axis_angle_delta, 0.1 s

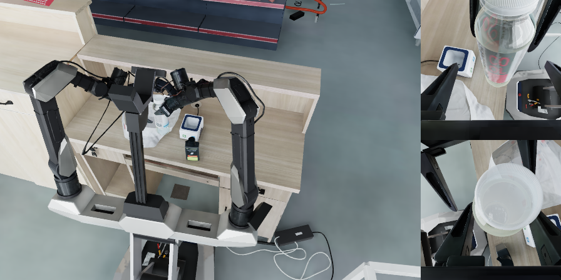R 279 33 306, 21 73 -65, 96 -27 0, 57. L 279 73 283, 8 -86 -50, -100 -9 -1, 106. Camera -519 -312 1112, 63 11 -77, 18 -98 0

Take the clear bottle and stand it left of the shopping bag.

right gripper: 1.7
left position: -0.1 -1.0 -0.7; rotation: 0.58 0.47 0.66 0.7
